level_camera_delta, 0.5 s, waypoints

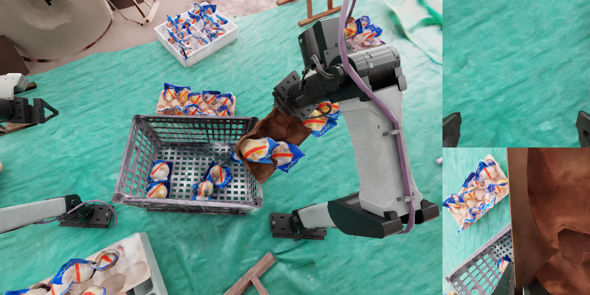R 142 432 304, -28 89 37, 64 46 -61, 3. L -567 478 320, 2 88 48, 100 -1 -4, 90. Camera 788, -2 92 38, 100 2 0

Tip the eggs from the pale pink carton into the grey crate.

R401481479503499510497 L500500500
